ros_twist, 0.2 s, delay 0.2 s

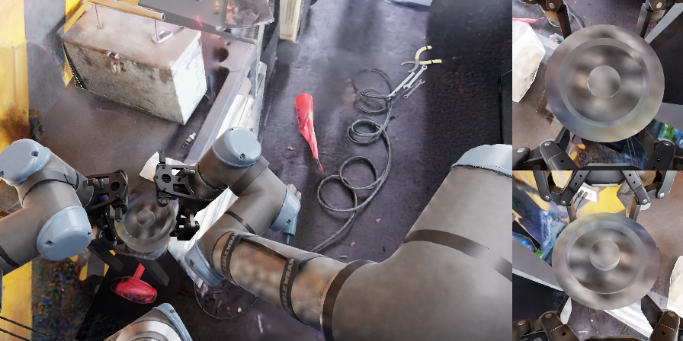R 358 144 976, -10 51 -85, 99 17 -1, 88. L 338 258 977, 3 -20 -98, -98 -17 0, 88. Camera 34 -36 1805, 48 -1 -88, 1 -100 2

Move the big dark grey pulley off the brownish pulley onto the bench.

right_twist: {linear: {x: 0.037, y: 0.041, z: 0.006}, angular: {x: 0.00, y: 0.00, z: 0.00}}
right_gripper: {position: 0.088}
left_twist: {linear: {x: 0.038, y: 0.042, z: 0.005}, angular: {x: 0.00, y: 0.00, z: 0.00}}
left_gripper: {position: 0.088}
